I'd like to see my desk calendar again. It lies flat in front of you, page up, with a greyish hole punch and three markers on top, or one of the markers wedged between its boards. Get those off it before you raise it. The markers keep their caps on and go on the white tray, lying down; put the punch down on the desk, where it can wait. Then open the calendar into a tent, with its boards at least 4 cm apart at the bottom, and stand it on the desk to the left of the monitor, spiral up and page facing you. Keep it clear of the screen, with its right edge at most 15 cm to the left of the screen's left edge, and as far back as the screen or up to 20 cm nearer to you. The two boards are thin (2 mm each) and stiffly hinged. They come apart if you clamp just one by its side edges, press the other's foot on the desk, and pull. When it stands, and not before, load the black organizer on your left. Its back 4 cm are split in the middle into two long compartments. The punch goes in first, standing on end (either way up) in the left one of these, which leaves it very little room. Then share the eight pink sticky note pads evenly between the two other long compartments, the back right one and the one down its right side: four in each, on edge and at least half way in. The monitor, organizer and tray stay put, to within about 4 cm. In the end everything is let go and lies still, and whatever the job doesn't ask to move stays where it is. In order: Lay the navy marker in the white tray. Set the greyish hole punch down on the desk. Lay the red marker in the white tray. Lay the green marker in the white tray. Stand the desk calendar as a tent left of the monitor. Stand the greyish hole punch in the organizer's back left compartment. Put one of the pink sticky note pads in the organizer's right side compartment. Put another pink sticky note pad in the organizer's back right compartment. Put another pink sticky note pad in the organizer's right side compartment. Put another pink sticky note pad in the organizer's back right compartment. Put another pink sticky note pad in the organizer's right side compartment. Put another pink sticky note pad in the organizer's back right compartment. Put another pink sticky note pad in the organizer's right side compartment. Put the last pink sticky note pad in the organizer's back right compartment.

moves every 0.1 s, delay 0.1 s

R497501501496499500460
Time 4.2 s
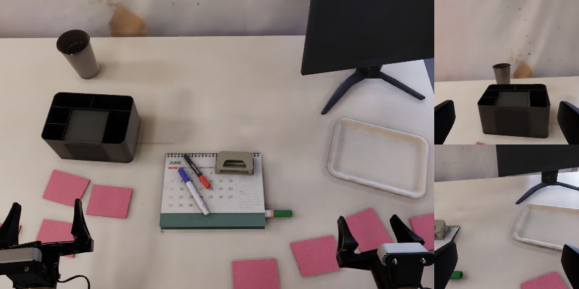C564 R568676288492530595599510505100 L420658292491501600599510509100

R494502501492497499460
R485503504483492498460
R477504506476488497467
R465506509470484495480
R458509511467481493493
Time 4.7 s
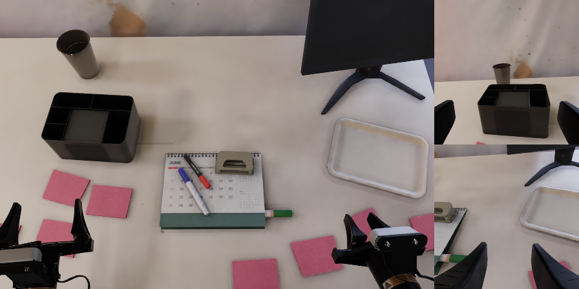C564 R563677289484549586599510512038 L420658292491501600599510509100

R450511513467481491500
R446513515469482488500
R439514517472483487500
R434515519474484486500
R429516521478486486500
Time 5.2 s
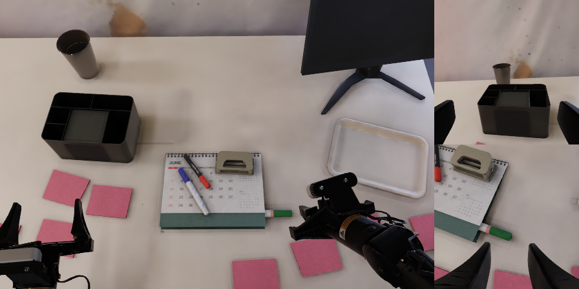C564 R540682296475584548593509535034 L420658292491501600599510509100

R427517521481488486500
R426517521485491488500
R426516521488493489500
R427516522491495491500
R428516522494496493500
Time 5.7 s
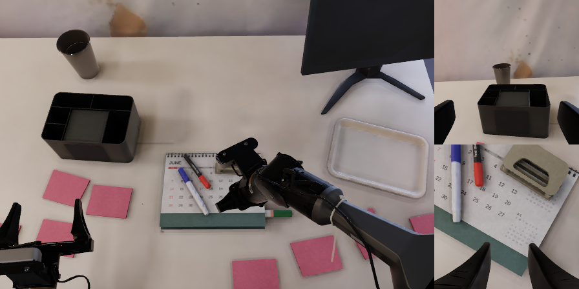C564 R507689307484596521588504548034 L420658292491501600599510509100

R438514519496498495500
R447512516498499496500
R464508511499500497500
R476506507
R490503504
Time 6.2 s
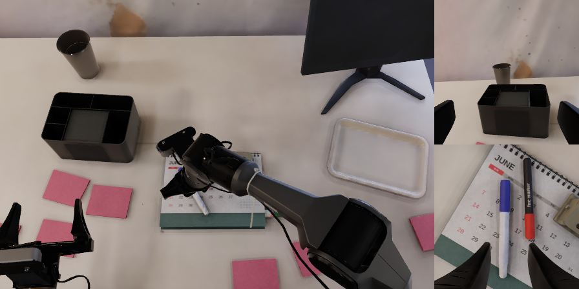C564 R482695314487598517586502551034 L420658292491501600599510509100

R498501502
hold
R503500500
R502500500
R502500500
hold
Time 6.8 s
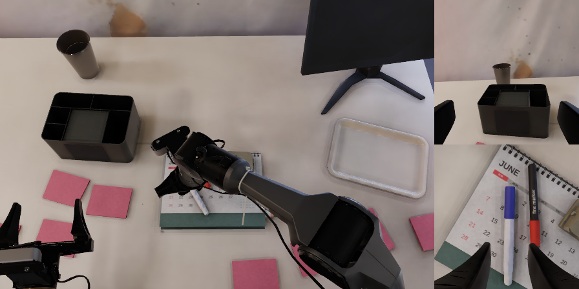C564 R481696315489598516586502551034 L420658292491501600599510509100

hold
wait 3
R500505500
R499510500499500499500
R498522499498500498500
R497531499497500497500
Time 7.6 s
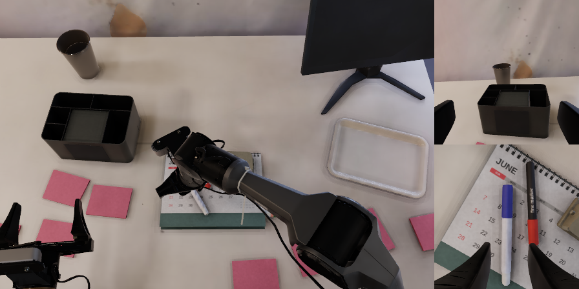C564 R481696315490598516586501551034 L420658292491501600599510509100

R497530500
R496524501499500499500
R496517501
R497514501
R497512501
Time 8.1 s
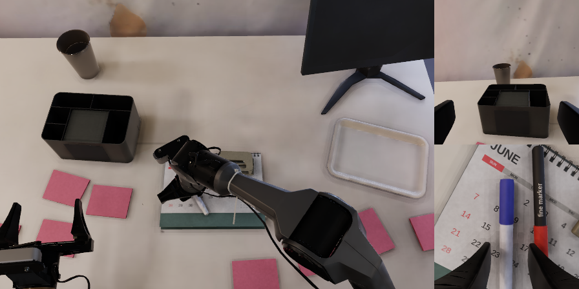C564 R481708315494599512586499550034 L420658292491501600599510509100

R498512501
R499509501
R500506500
R500503500
R500502500
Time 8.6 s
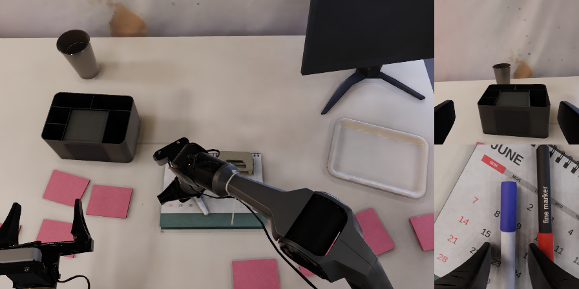C564 R480710315494599513586499550034 L420658292491501600599510509100

hold
R500502500
hold
hold
R500501500500500500466
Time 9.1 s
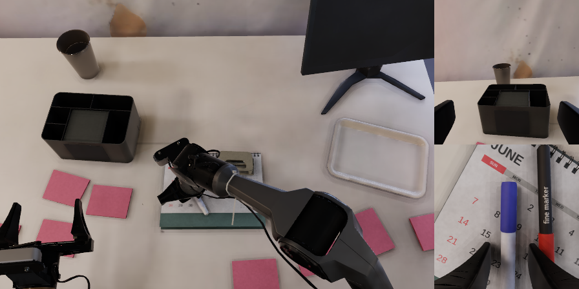C564 R480711315494599513586499550034 L420658292491501600599510509100

R500501500500500500466
R501501499500500500481
R500501499500500500489
R500501499500500500489
R501501500500500500489
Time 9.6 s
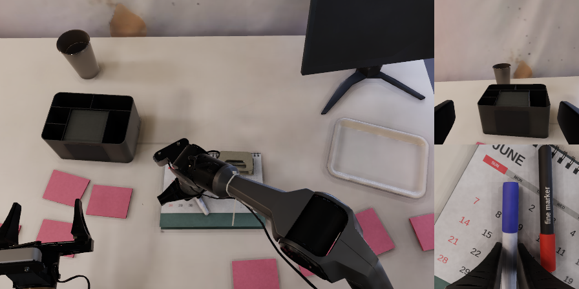C564 R480711315493599513586499551012 L420658292491501600599510509100

hold
hold
hold
hold
R500493499 L504502502497503501470
R500486500 L509503504493505502470
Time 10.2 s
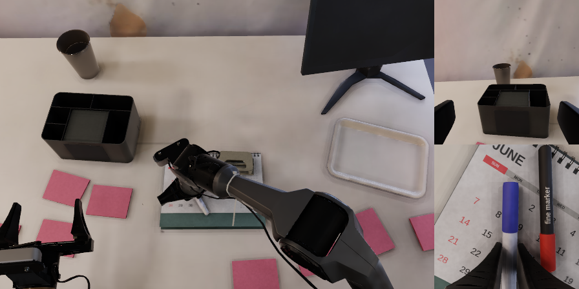C564 R480711315493599514586499551012 L420658292491501600599510509093

R500468500501500501490 L520508510484511504484
R499449501502500503490 L529511515477516507500
R507433504504505506490 L541515520470522513500
R515426507505510508490 L548518523465526516500
R543449515501524504490 L554520525464528520500
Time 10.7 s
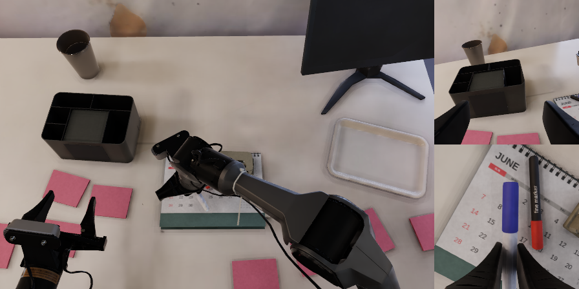C564 R481697315491598516587500549012 L431663297510531595597518483071

R568474521497536500490 L556522526464529522500
R585496524494544498490 L560524527466530522500
R590504524494547497490 L563525528468531521500
R589505524495549498490 L567527529471532520500
R587504524497550498490 L570527530474533519500
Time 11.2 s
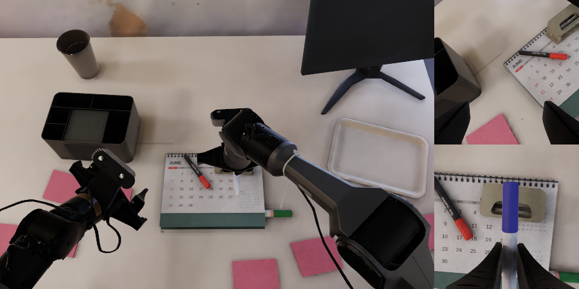C564 R509691323499599515600501498012 L455673309526577558571526435071

R586503524498551499490 L571529530477534516500
R586503524499552499490 L571527530480534513500
R586504523500553499490 L571527530483534509500
R586504523501553499490 L571527529485533506500
R587506522502553499490 L563524524488530503500
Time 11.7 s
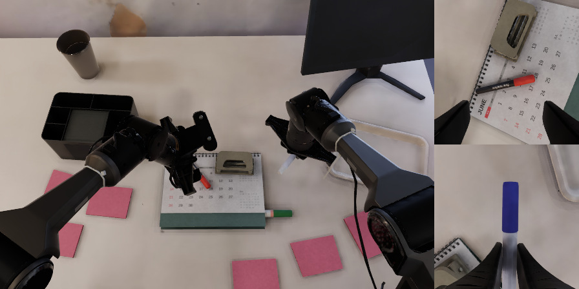C564 R545694333510599509572498431012 L485685324525595520528512405071

R587509522502553499490 L555521520491527501500
R586508523504552500490 L539514512494520499500
R586506525506551500490 L527509507496514499500
R581507524507547499490 L515504501497508499500
R575508523507544499490 L508500498498504499500
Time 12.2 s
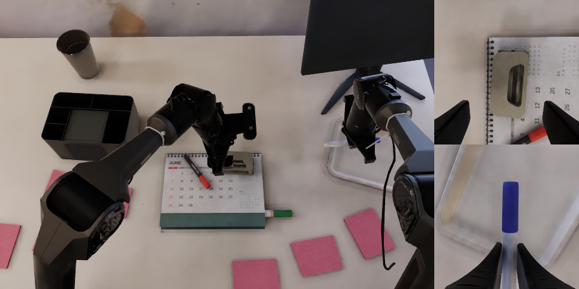C564 R581700341515599502506501400012 L503694333527596504499504400071

R555517517502532499490 L505499496
R538524512497522500490 L504499496
R520526506494511501490 L504499496
R508523502494505501490 L504499496
R503515500496502501490 L503499497
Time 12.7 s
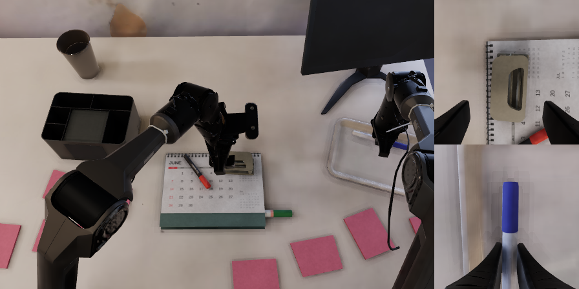C564 R600710346516599495470500405012 L504694332528596502497503400071

R503508500 L502500498
R502503501
R502503500
R502503500
R502503500
R502502501
R502502500
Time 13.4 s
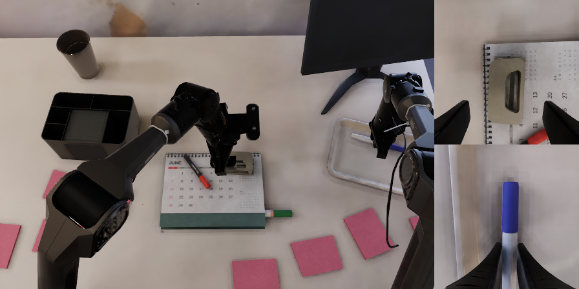C564 R600713346516598493469499405012 L505694332528596501497502400071

R502502500
R502502499
R502502499
R501502499
R501502498
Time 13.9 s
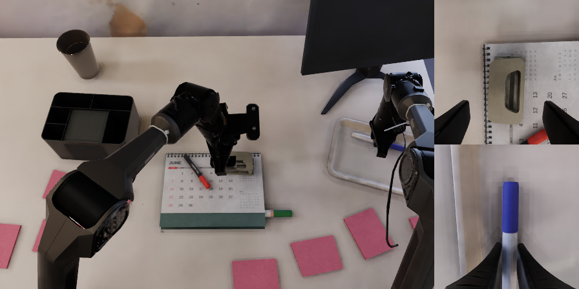C564 R600713347516598493468499405012 L505694332528596501497502400071

R500502498
R500502498
R500502498
R500501499
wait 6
L501507500499501501500
L503514501499502502500
L506525501498503503500
L507531501497503503500
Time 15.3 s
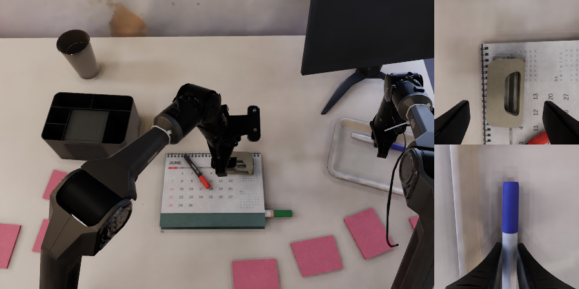C564 R600713346516598493469498405012 L505697332527596499496501400071

L506531502498502502500
L504529502
L504522504
L504517504
L503511503
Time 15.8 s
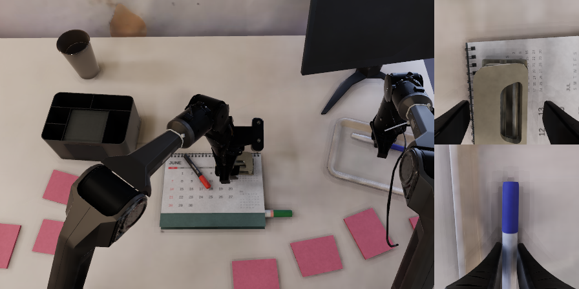C564 R600713346516598493468498405012 L507708331524597495493497400071

L502506502
L501502501
L501501501
L501501501
hold
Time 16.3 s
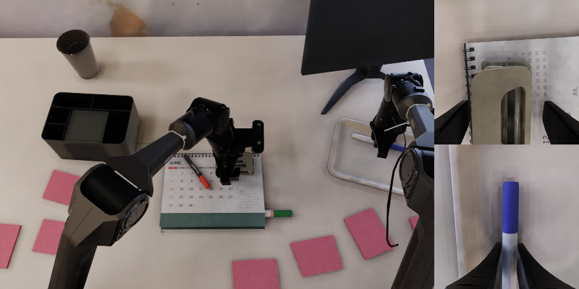C564 R600713346516598493468498405012 L507710331524597496493497400071

hold
L500500501500501500460
L500500500500501500460
L500500500500500500460
L499501500500500501460
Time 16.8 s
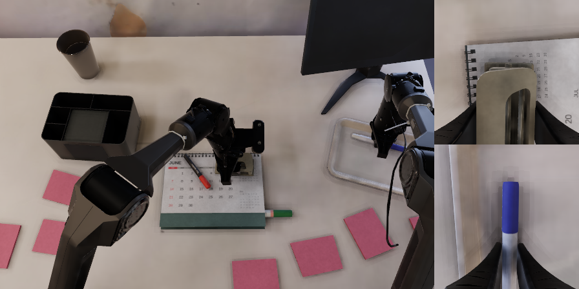C564 R600713346516598493468498405012 L507710331524597496493498400046

L499500500500500501460
L499500500500500500460
hold
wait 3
R500500500500500500520 L500494500
R500500500500500500520 L500488500
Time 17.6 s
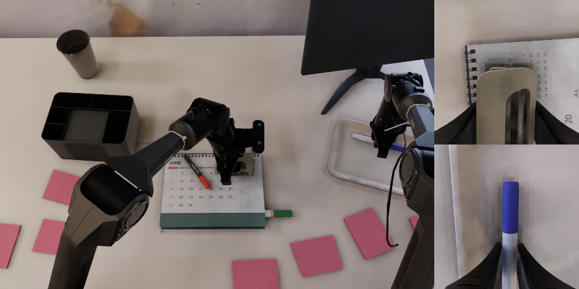C564 R600713346516598492468498405015 L507710331524597496493498400046

R500499500501500500514 L498472499501500499490
R500499502 L497456500503500498490
R500493503503499499500 L477457487503504499490
R499486502505499498500 L457465475501507500490
R491472501507495498500 L441482465499509502490
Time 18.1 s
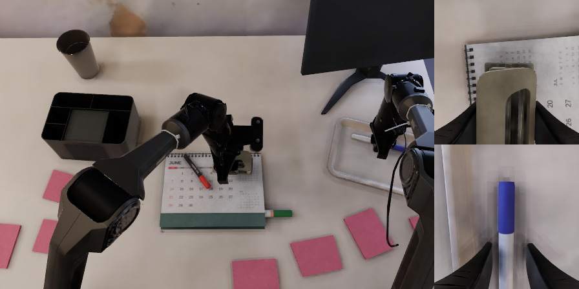C564 R600714345515599492468497405031 L504702328525597496490498401046

R482458502509491498500 L435493463497509502490
R458460500506475499500 L436497462497508501490
R436470497502460500500 L438497463499507499490
R419481493498449501500 L439498464500504498490
R413486491496444501500 L439499464501503498490
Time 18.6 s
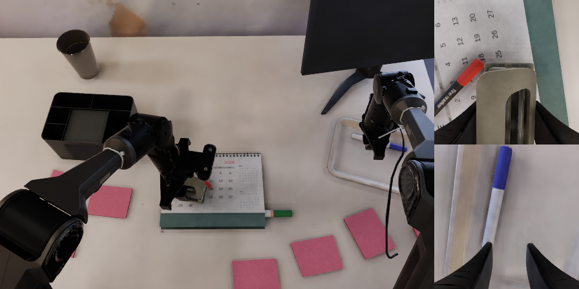C564 R587704343516599499495500400031 L476700310519597486478491403046

R411487490497443502500 L438499464502499497490
R411487489498442502500 L438500463502497497490
R412487488499442502500 L440501463504493497490
R412486488500442502500 L441501464505490497490
R411486487501443503500 L450506471506488497490
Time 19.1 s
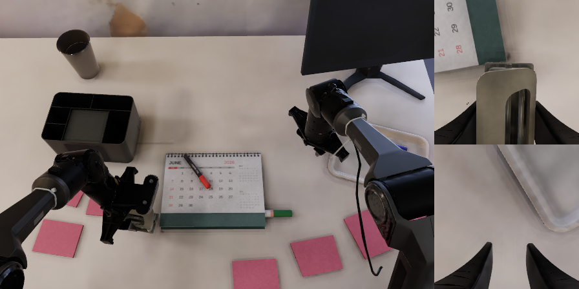C564 R551702338512599502568493427031 L448701294522597488482492402046

R410485489503444503500 L459511477507487498490
R409485489505444504500 L476519488506491499490
R410487488505445504500 L489525496504495499490
R410488487506446504500 L496522502503498499490
R409488487507447504500 L499519502
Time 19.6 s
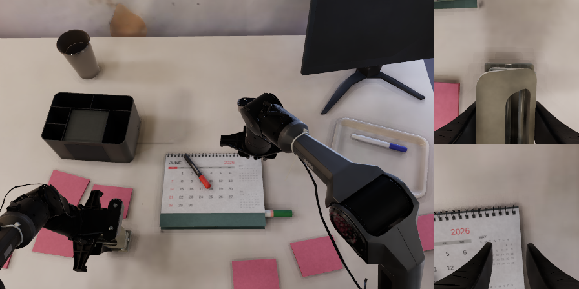C564 R515700332503600509600497498031 L435708286525597497494498400046

R419488488507453504500 L500513502
R428488488507459504500 L500511501
R448488491506471504500 L500507500
R463489494505479503500 L500503500
R479489497503489503500 L500502499
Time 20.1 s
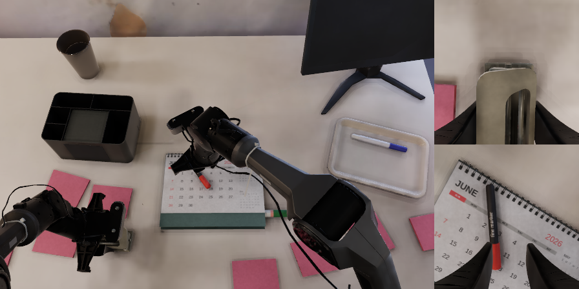C564 R487699328491599514585500552031 L435712287525597499494500400046

R488490499502494502500 L500502499
R493490499502497502500 L500502498
R494490499502498502500 L500502499
R494490499502498502500 L500502499
R494490499502498502500 L500502499
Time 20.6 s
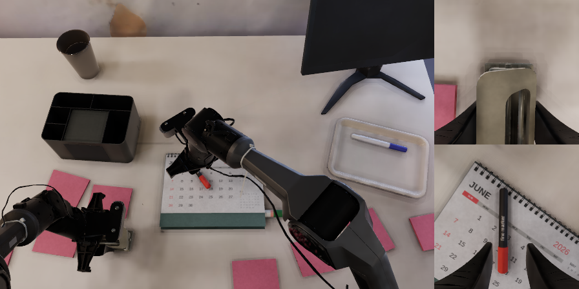C564 R485699328490599514582500557031 L435712287525597499494500400046

R494490499502498502500 L500502498
R495491500 L500501498
R496493500 L500501498
R498496500 L500501499
R499498500
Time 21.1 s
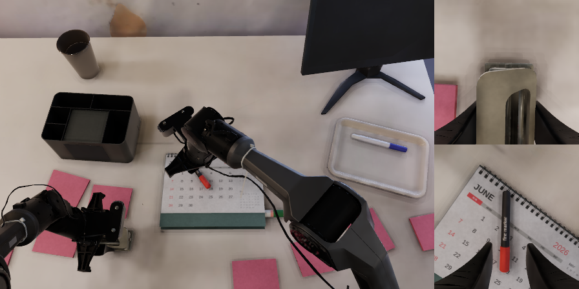C564 R484697328489598515581500558031 L435712287526597499495500400046

L500501498
hold
hold
R499506501500501499500 L500501499499499500521
R498511501499501499500 L500501499499499500521
R497522502498502498500 L500501499499500500517
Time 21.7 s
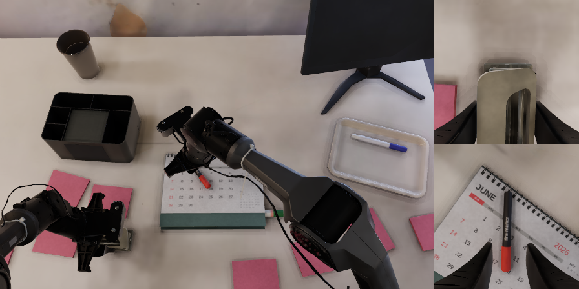C564 R483697328488598516581500558031 L435713286526597498495500400056

R496534502497502496500
R497535501497502496500 L500492501
R498531501497502497500 L500485501
R499523502 L499471503500495501500
R498518502 L498460506500490502500
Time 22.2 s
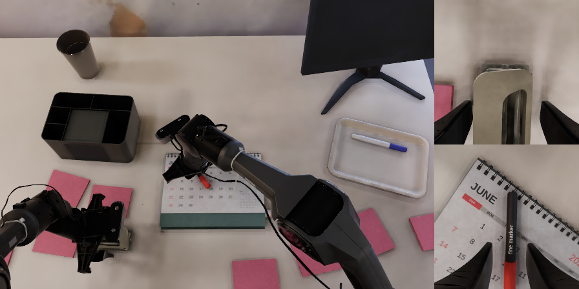C564 R482706327492599512581500558031 L435712286526597498496499400065

R499515502 L497462510498479504500
R500515502 L496468512496471506500
R501512501 L495475515496465506500
R502510500 L494479516497462506500
R503509499 L494482517498461506500
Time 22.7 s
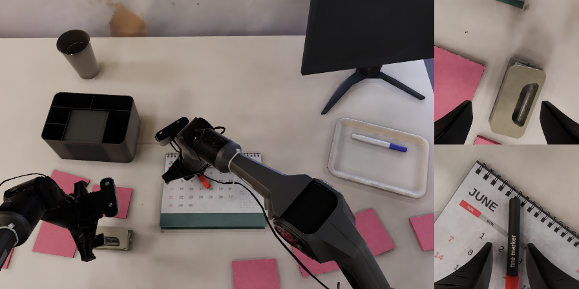C564 R481710328491599513581500558031 L433700291520598502532496405065

R503508499 L494483517499460506500
R503508499 L494483517500460505500
R503507499 L494483518501460504500
R503505499 L495483518502459503500
R502503500 L495483518503459502500
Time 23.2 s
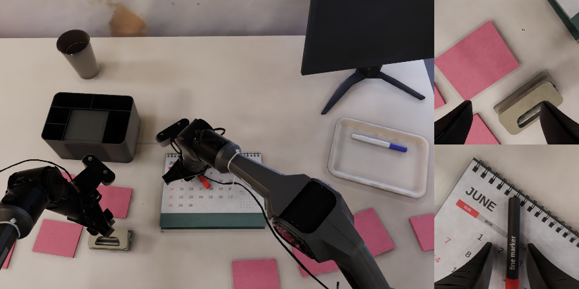C564 R481712328492599512582500557031 L431695298510599508579497438065

L495484517504461501500
L494485517504462501500
L496487515504471501500
L497488512503479501500
L498492507502489501500
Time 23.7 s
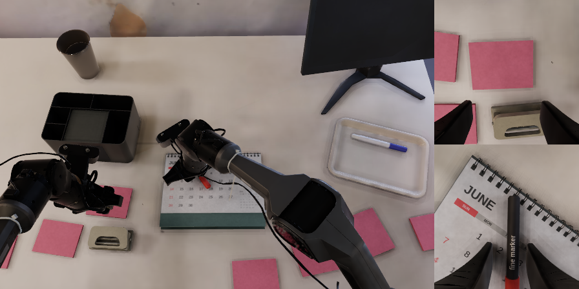C564 R481712328492599512582500557031 L430691303503599514599499486065

L499494505502495501500
L499495503
L499495503
L499495503
L499495503
